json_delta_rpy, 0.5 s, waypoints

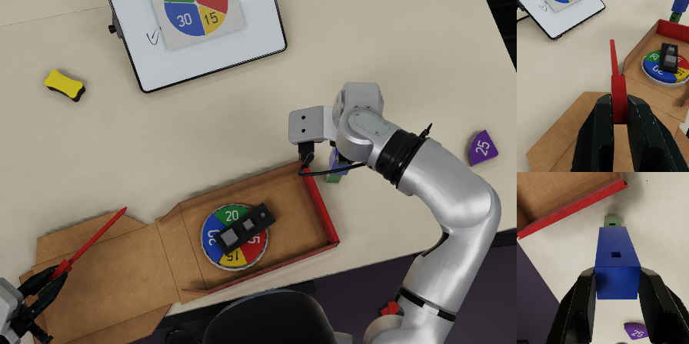R 305 -199 138, -1 0 -100, 95 -31 -1, 30. L 231 255 166, 56 -76 -34, -80 -60 1, 10. Camera 63 10 929, 29 -8 -95, -27 -96 0

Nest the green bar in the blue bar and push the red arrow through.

{"right": {"position": {"x": -0.2, "y": -0.6, "z": 8.4}, "rotation": {"roll": -0.7, "pitch": 0.3, "yaw": 0.3}, "grip": 0.23}, "left": {"position": {"x": 0.1, "y": 0.1, "z": 0.0}, "rotation": {"roll": -0.1, "pitch": 0.0, "yaw": 0.0}, "grip": 0.00}}
